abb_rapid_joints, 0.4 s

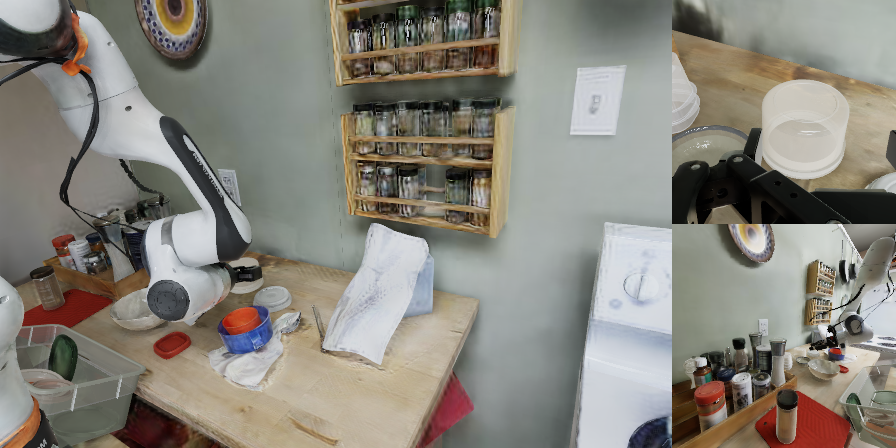R joints 9 13 -6 -153 149 121 8, 524 113 78, 81 46 -35, 49 -87 -1, 88. Camera -65 -592 522, 77 52 -37, 53 -84 -9
MoveAbsJ [8.6,13.5,-5.9,-152.7,149.4,121.1,8.4], vmax, fine, tool0;
g_MoveTo 87.6;

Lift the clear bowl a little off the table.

MoveAbsJ [10.9,22.6,-3.8,-143.0,153.9,121.6,7.5], vmax, fine, tool0;
